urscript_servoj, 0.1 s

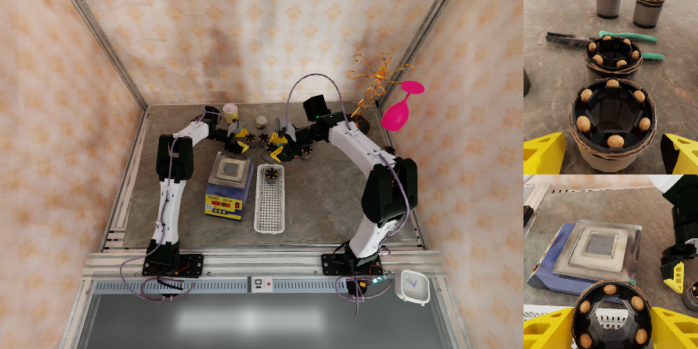R joints 19 104 86 -46 -55 -56, 342 -39 211, -3 86 -51, 100 2 -3, 50. L joints -6 152 119 -35 66 63, 512 70 28, 0 -93 -37, -100 -3 6, 65. Camera -115 3 852, 49 0 -87, 0 -100 0
servoj([0.3330, 1.8083, 1.5085, -0.7976, -0.9685, -0.9802]) # right
rq_move(119) # right
servoj([-0.0985, 2.6475, 2.0693, -0.6153, 1.1578, 1.0941]) # left
rq_move(76) # left

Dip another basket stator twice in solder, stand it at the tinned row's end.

rq_move(236) # right
servoj([-0.0506, 2.5056, 1.9762, -0.6505, 1.1143, 1.0935]) # left
rq_move(71) # left
